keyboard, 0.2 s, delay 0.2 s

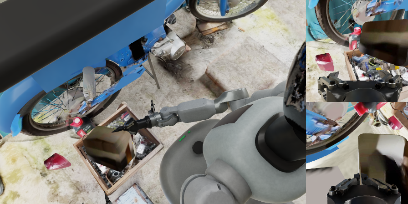R -195 961 252, -93 -14 -33, 9 80 -60, 3. L -259 966 -39, -35 58 74, 91 1 42, 97. Camera 1281, 0 92 40, 100 0 0

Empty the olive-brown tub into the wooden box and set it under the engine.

R> x3
